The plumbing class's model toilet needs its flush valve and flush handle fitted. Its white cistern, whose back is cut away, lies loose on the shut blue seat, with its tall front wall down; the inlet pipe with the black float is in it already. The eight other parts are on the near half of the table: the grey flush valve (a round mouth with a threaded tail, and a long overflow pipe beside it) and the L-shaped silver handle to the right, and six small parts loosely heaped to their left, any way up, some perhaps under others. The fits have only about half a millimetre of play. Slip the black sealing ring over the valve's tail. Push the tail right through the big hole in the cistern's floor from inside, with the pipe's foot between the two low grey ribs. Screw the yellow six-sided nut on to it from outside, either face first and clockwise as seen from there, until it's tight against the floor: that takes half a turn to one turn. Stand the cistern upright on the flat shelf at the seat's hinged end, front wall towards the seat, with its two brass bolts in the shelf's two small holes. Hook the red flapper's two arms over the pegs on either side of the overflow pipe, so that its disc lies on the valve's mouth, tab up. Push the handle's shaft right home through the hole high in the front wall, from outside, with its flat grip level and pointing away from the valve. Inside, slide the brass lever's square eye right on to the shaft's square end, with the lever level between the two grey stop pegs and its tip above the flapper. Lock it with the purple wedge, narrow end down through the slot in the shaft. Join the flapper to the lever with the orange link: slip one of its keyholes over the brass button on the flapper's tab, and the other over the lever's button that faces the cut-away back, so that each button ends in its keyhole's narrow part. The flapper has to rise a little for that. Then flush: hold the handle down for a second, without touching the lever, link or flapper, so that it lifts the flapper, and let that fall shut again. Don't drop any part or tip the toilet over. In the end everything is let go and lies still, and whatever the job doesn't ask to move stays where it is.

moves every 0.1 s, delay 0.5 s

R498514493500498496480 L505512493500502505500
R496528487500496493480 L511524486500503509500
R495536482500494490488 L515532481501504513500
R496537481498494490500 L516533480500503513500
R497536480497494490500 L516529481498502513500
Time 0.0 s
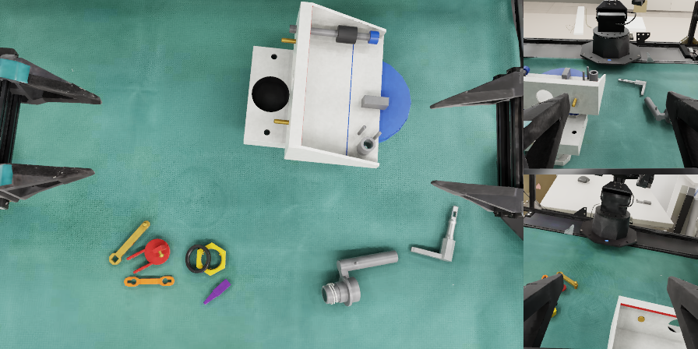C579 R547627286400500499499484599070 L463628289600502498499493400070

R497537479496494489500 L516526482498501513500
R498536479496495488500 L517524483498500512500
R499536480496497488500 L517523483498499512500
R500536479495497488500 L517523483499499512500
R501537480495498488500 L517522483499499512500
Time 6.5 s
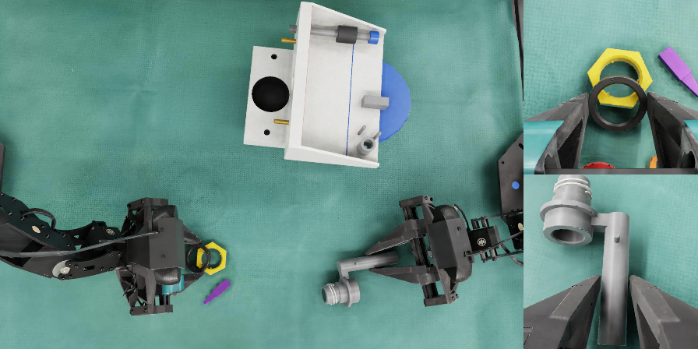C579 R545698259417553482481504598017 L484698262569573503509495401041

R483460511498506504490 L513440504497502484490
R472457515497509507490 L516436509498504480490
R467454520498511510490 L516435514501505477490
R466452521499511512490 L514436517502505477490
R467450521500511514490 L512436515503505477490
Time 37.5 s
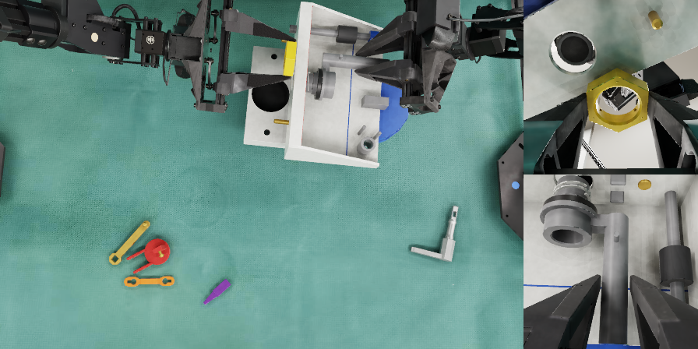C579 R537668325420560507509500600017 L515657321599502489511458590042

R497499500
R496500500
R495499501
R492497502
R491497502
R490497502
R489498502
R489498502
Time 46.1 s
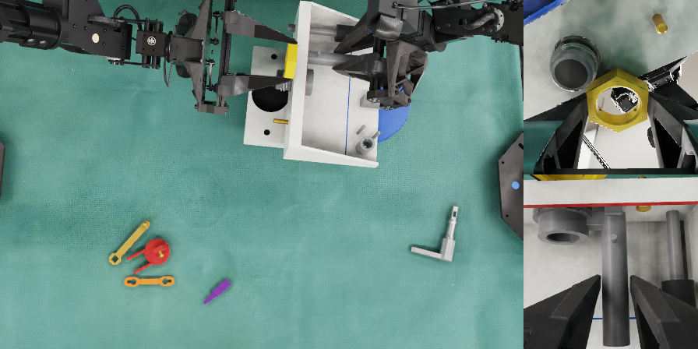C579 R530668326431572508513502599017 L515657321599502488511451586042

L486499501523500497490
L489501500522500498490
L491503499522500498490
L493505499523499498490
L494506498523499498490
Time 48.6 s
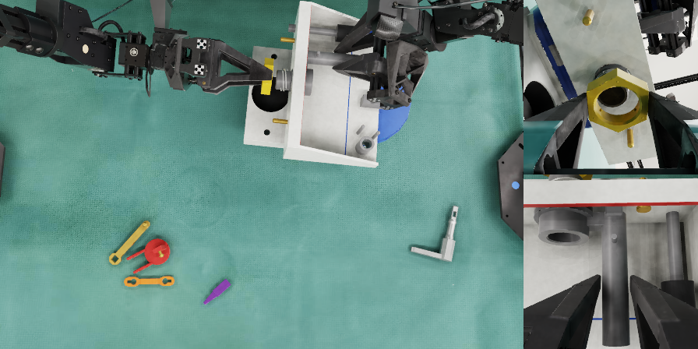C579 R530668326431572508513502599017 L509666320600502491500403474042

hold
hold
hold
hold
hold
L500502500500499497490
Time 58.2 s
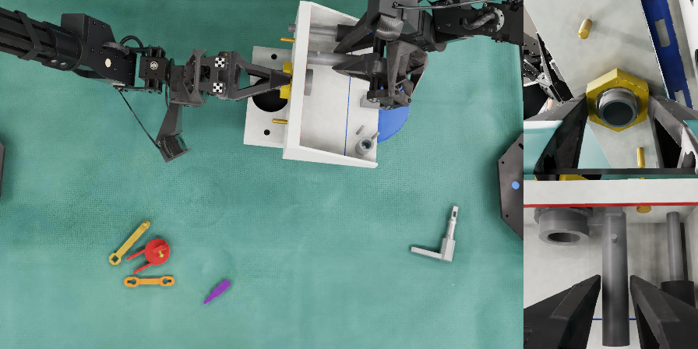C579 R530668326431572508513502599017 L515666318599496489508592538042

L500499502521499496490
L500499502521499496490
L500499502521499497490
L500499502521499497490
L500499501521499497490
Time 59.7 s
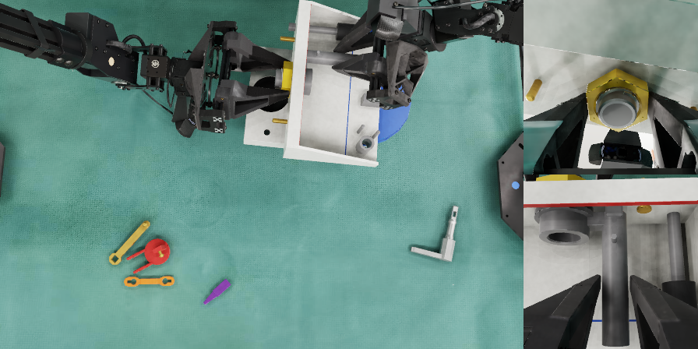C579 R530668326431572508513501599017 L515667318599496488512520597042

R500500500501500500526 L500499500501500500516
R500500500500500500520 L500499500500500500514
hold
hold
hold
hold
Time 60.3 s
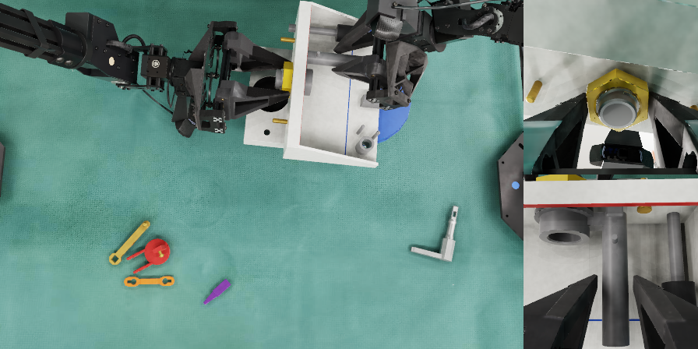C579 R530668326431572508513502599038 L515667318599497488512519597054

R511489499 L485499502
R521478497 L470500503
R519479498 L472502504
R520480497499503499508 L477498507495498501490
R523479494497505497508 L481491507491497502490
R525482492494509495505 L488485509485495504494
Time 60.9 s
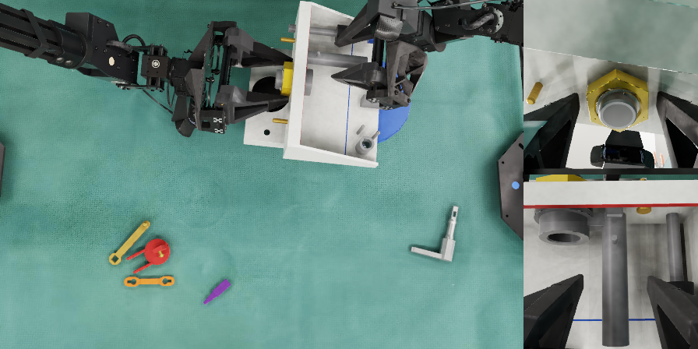C579 R530668326431572508513502599041 L515667318599496488513519597056

R524487492492513492500 L495482511481494506500
R522494491492516490500 L501482512479493507500
R520495491494516490500 L503484510479493507500
R518497491495516491500 L505487509479493507500
R517498492496516491500 L508486509479493506500
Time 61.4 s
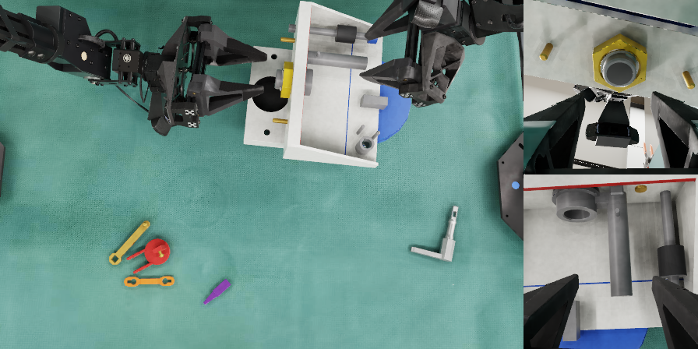C579 R540659324434575509521507598049 L506662320599496490510530595047

R516502491496517491500 L510486510479492506500
R515503491496517492500 L510487510479491506500
R513504490497518492500 L511489509479491506500
R513507488497518492500 L512489509480491505500
R512509485497518492500 L513491509480490505500
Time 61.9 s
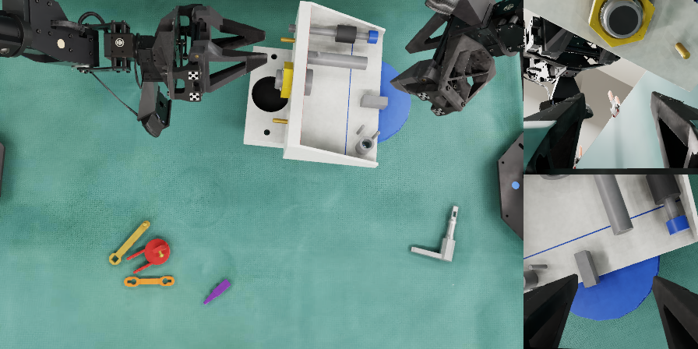C579 R550659321449585513547515587049 L507655325600503501498557582047

R513511484497518492500 L513491509480490506500
R512513481498519492500 L513492507480489506500
R511515478498519492500 L513492507480489505500
R511516474499518492500 L513493506480489505500
R511516472499518491500 L513494506480489506500
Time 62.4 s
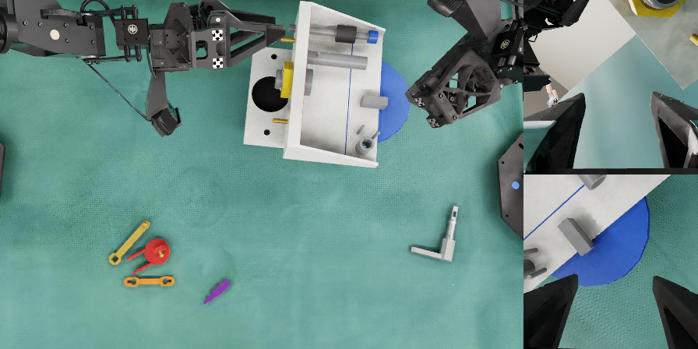C579 R557662316465592520574514566049 L511649329598514511482579558047

R511516468500518492500 L513494505480488506500
R512517466501519492500 L513494503481488506500
R508512477501511494500 L510496501487492503500
R510511477502510494500 L509500501488492503500
R512512473502514494500 L509502502487491504500
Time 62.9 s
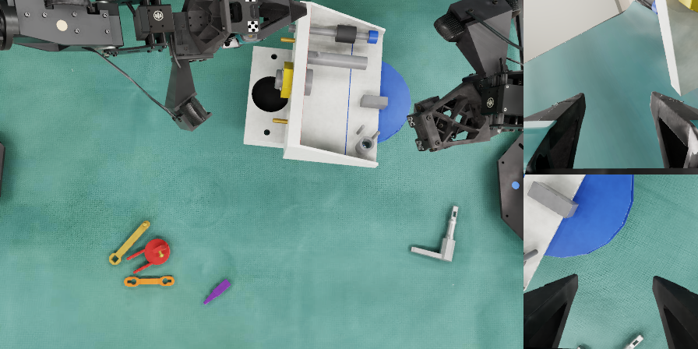C579 R563667306482596523593509536049 L516646332594528521467590527047

R511511472502511495500 L509503501488491505500
R512510471503510495500 L509504499489491505500
R515510469503513495500 L510504499491492506500
R515509468503512495500 L510504500491492506500
R516508467503511495500 L509505499489491506500
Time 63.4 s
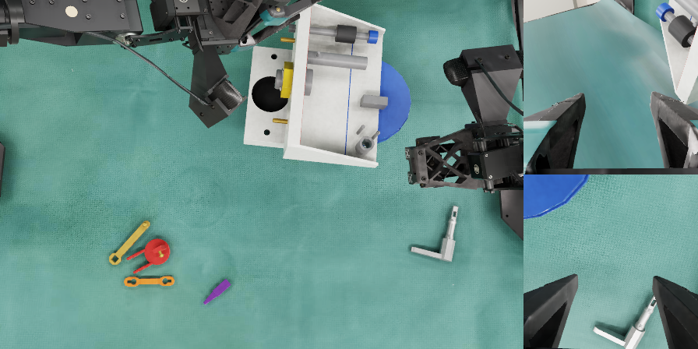C579 R567672293496597525599501510049 L519642333588539526459591500047

R517508467504512496500 L508505499488491506500
R517509468504511496500 L508505498488491505500
R513519478504507497500 L509506497486489506500
R508530487503504498500 L509505496484487507500
R504523495 L508506494483487508500
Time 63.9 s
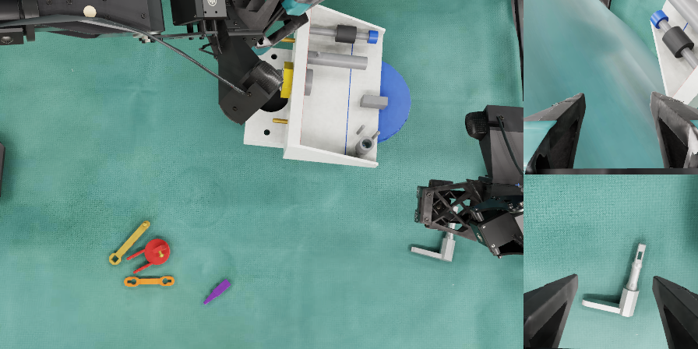C579 R574677279508596527599495489049 L522642333581550530455586478047

R504512500 L508506493483486508500
R503505502 L507507493483486508500
R503503502 L507508492483486509500
R503502502 L506507492483486509500
R502501502 L504507492483486509500
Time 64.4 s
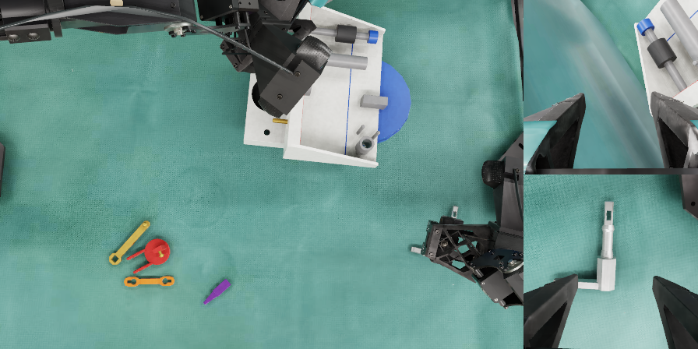C579 R580685268515595528596492475049 L525643331570565530454573450047

R501501502 L503507493484486508500
L503507493484486508500
L502507494484485509500
L501507495483485509500
L500507498484486509500
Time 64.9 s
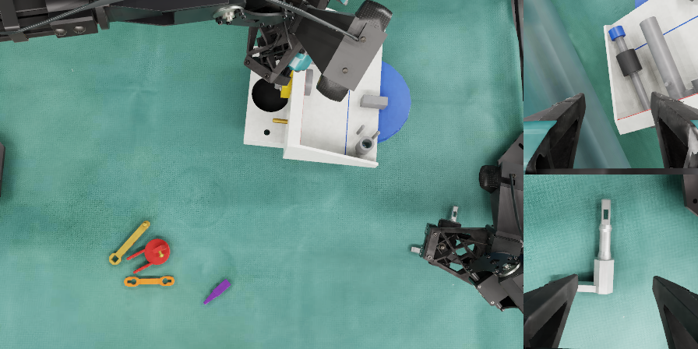C579 R580686268516594529596492475049 L526645329556579526459553426047

L498506502484486508500
L497506507484485508500
L497507508484485507500
L500510508490490505500
L502512507495496502500
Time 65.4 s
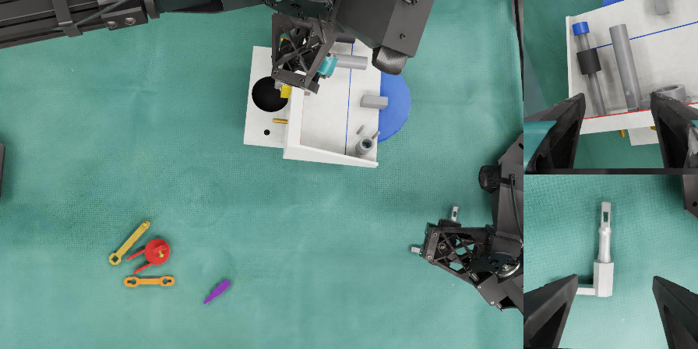C579 R580686268516594530597491475049 L527647324539591513474525407047

L503512504
L503510503
L502512503500499501500
L501514504
L501515503499499502500
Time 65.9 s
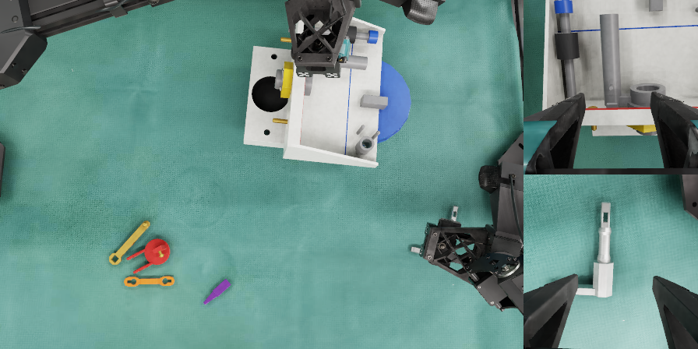C579 R580686268516594530596491475049 L526651325529596501489505401047

L500514503
L500511503
L499508503
L498507503
L498506503
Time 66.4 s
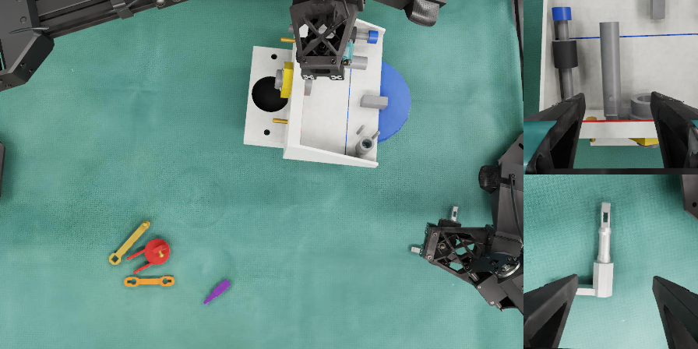C579 R580686268516594530596491475049 L528653325530595501490504401047

L498505503
L499504503
L499503502
L499502502
hold
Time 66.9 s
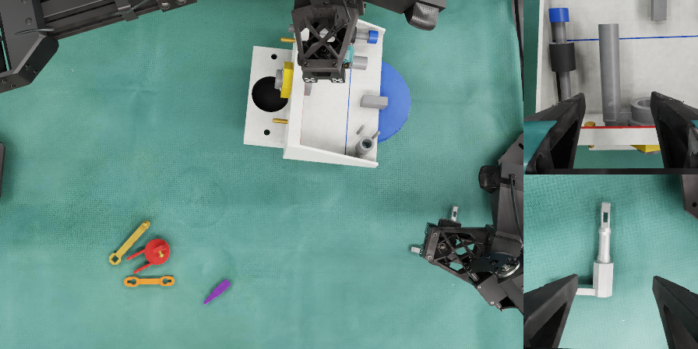C579 R580686268516594530596491475049 L528655325529596500490504401047

hold
hold
hold
hold
R497511499500501501487 L503510501499499501491
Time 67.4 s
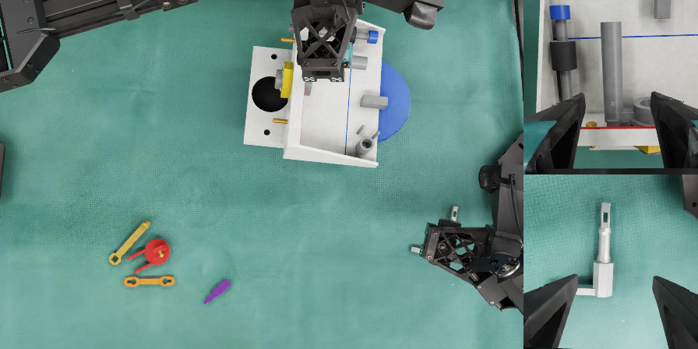C579 R580686268516594530596491475049 L528656326529596500490503401047

R494520498500501502487 L505519502498499501491
R495520499500501502492 L506519502499499501495
R496518500 L506515503
R498516500 L506514502500499500500
R499515501 L505513502
R500510501 L503508501
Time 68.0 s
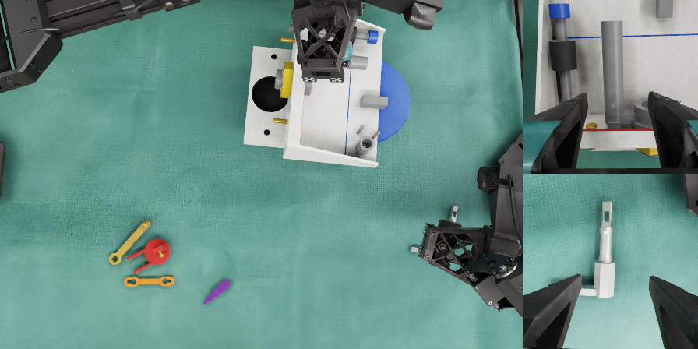C579 R579689268515594530596493474037 L528660326527596499490502400040

R500508502 L503506500
R501508502 L503506500
R501509502 L503508500
R501509502 L503508500
R501508502 L503507499
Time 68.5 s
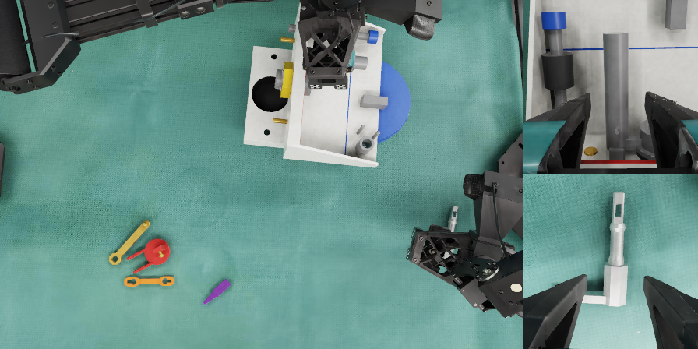C579 R578695267514595529596494474036 L530665327527596499491502400039

R501505501 L502504499
R502503500
R502502500
R502501500
R502501501
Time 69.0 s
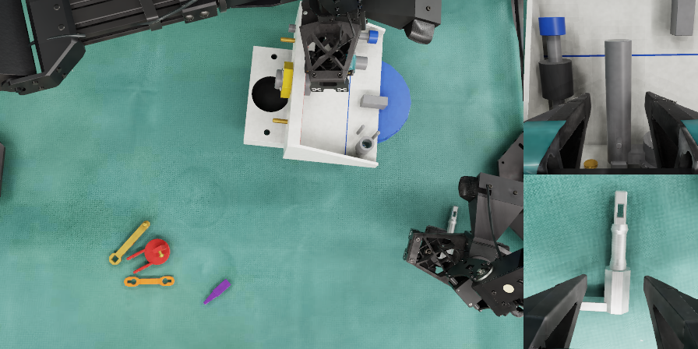C579 R578698267514595530596494474036 L531669327527596499492502400039

R502501501
hold
hold
hold
hold
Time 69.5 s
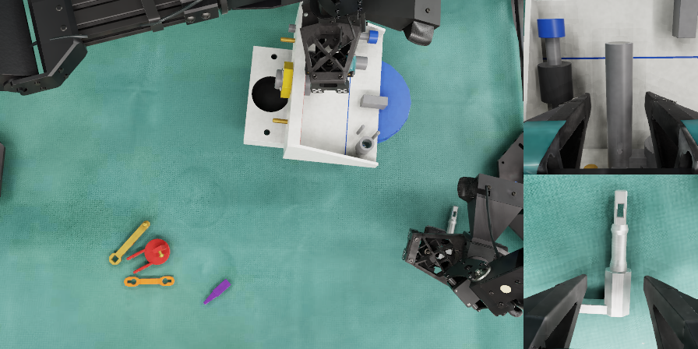C579 R578699267514594530596494474036 L531670327527596499492502400039

hold
R500500499499501500463 L500500499500500500461
R500500499499501500464 L500500500500500500461
R500500500500500500478 L500499500500500500476
R500500501500500500483 L500498500500500499484
R500500500500500500483 L500499500500500500484
R500500501500500500483 L500499500500500500484
R500485501 L501488500
R500471501 L501478499500499499490
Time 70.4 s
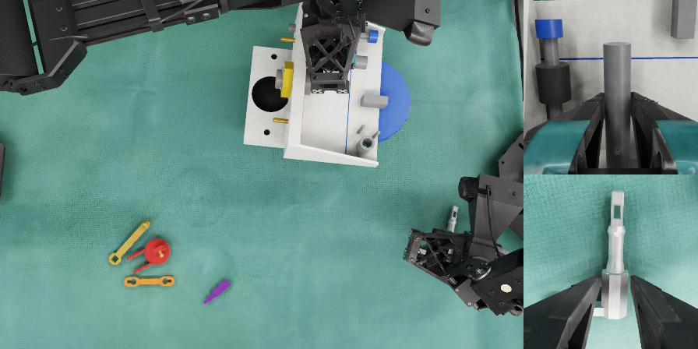C579 R579700267514595529596494473018 L532670327527596499492501400018

R494464499499497500490 L505470495504497494490
R488464498498493501490 L508465491507495489490
R482470498498487502490 L510462487509495482490
R477474499497482502490 L511460486510494478490
R474477500497479502490 L509464490509494476490
R473477501497479503490 L507469494508495475490
R473477500497479503490 L505474498506496474490
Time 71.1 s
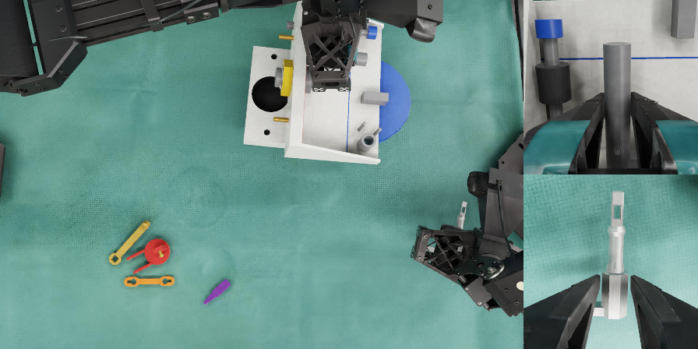C579 R579692268515594530597492476018 L531667327527596502495503400018

R473477500496479503490 L503476501505496473490
R473478500496479503490 L501478501504497473490
R473478500496479504490 L499479501503498473490
R474478499497479504490 L497480500502500473490
R474478499497478505490 L495481501502501473490
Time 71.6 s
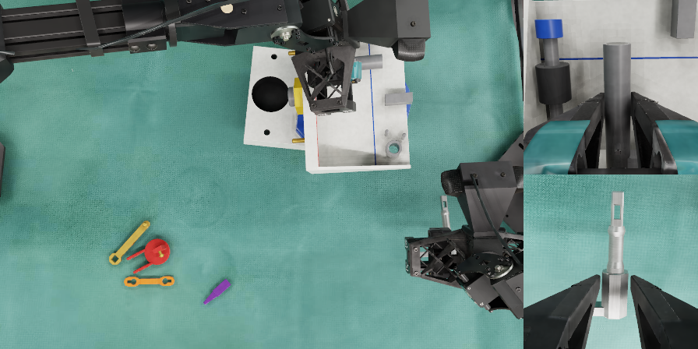C579 R571683268507595530599491506018 L534660322552584516507514401018

R474478499497478505490 L492482504501501473490
R475478499497479505490 L490482506500502473490
R475478499497479505490 L487483506500503473490
R475478499497479505490 L484483505500504473490
R476479498497479505490 L482484504499506474490
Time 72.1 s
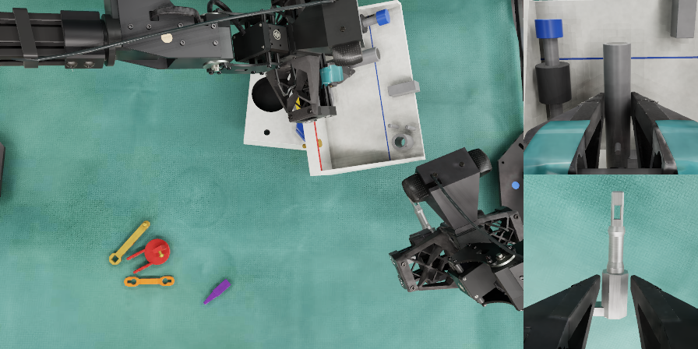C579 R561675269496597526590492543018 L533657321580557520516512402018

R477478497497479506490 L481484504499507474490
R478478497498478506490 L479486505499508475490
R478478497498478507490 L478490505499508476490
R479478496498479507490 L477500508498509477490
R479478496498479507490 L477505510498510478490
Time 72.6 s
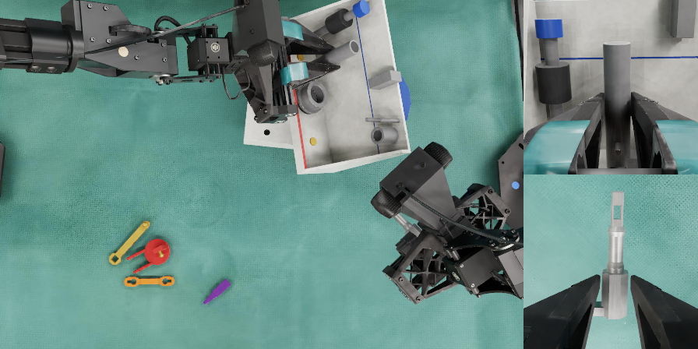C579 R554670269488597520572494569018 L528656322595528516515505401018

R484482496498487506490 L484505509499507486490
R485483496498489506490 L487508510499505490490
R486483496498489506490 L490511508499505491490
R486483496498489506490 L490512509499505492490
R487484496498491505490 L492508510499503493490
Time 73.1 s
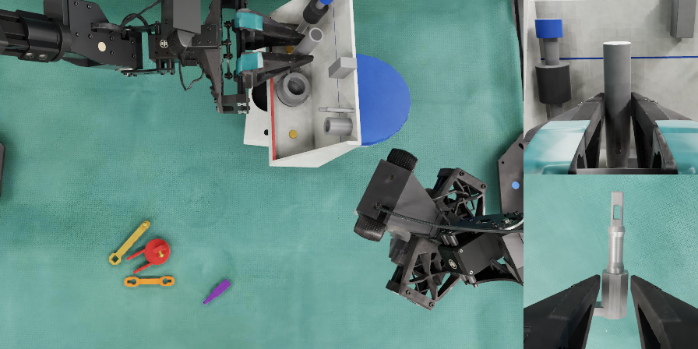C579 R547665268480597513543497590018 L520652324600493502502500400018

R488484496499492505490 L496505508499501495490
R488485496499492505490 L498506506499500497490
R488485496499492505490 L500507504
R488485496498492505490 L500508505
R489486496498492505490 L500507506501499497490
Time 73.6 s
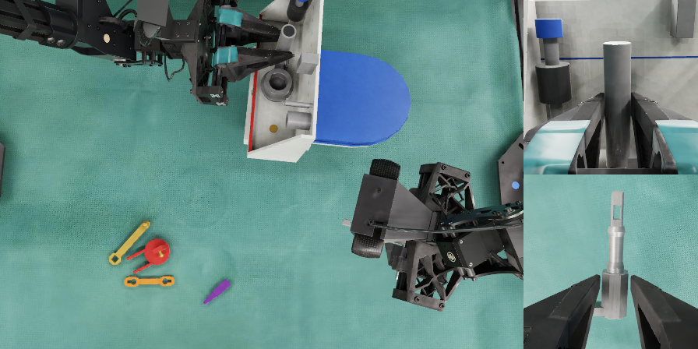C579 R544662267476597508524498597018 L514656327597477493492500400018

R489486497498494505490 L500505506
R490487497498497505490 L500503506
R491487498498499505490 L500500506
R492488498498500505490 L500499506
R492488498498500505490 L500499506
